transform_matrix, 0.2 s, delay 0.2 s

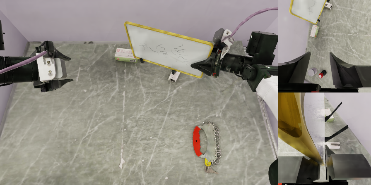R 502 -202 204, 41 87 -27, 91 -41 5, 8. L 404 195 316, 38 -74 -55, -89 -13 -44, 55. Camera 147 -9 746, 40 1 -92, 1 -100 -1
right matrix: 0.068 0.909 0.411 0.502 0.270 -0.413 0.870 -0.202 0.960 0.052 -0.274 0.204; gripper: 0.008
left matrix: -0.253 -0.890 0.380 0.404 -0.656 -0.131 -0.744 0.195 0.712 -0.437 -0.550 0.316; gripper: 0.055

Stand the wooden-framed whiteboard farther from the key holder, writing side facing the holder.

right matrix: -0.270 0.936 0.227 0.456 0.300 -0.142 0.943 -0.150 0.915 0.323 -0.242 0.266; gripper: 0.000
left matrix: -0.411 -0.861 0.299 0.390 -0.532 -0.040 -0.846 0.200 0.740 -0.507 -0.442 0.327; gripper: 0.056
